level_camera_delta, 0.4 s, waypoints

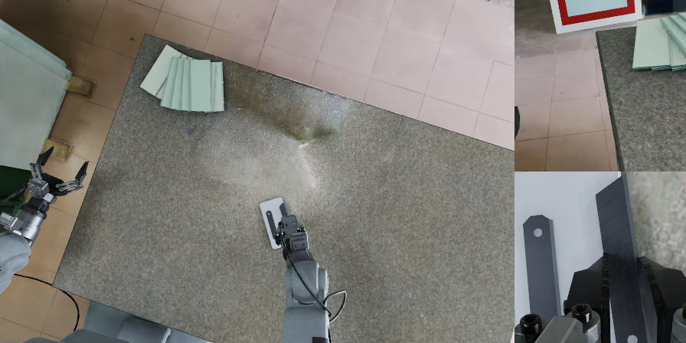R 80 1186 -38, -7 89 44, 98 -1 19, 18. L -526 1061 148, 36 29 89, 92 1 -38, 100. Camera 1226, -1 100 9, 100 1 0

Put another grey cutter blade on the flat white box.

R492506487500502501485
